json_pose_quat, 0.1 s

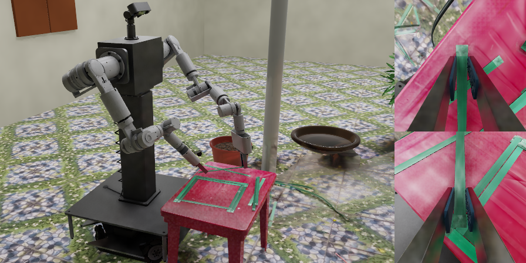R 364 17 37, 55 37 -75, 62 -78 7, 14. L 537 156 32, 15 3 -99, 62 -78 7, 14. Camera 937 -1679 898, -32 88 -34, 94 34 0
{"right": {"position": [0.364, 0.017, 0.037], "rotation": [0.083, -0.879, -0.322, -0.342], "gripper": 0.014}, "left": {"position": [0.537, 0.156, 0.032], "rotation": [0.011, 0.940, 0.332, 0.077], "gripper": 0.014}}

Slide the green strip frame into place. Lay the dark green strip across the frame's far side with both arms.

{"right": {"position": [0.369, 0.004, 0.037], "rotation": [0.083, -0.870, -0.348, -0.340], "gripper": 0.006}, "left": {"position": [0.535, 0.151, 0.033], "rotation": [0.017, 0.931, 0.356, 0.075], "gripper": 0.007}}
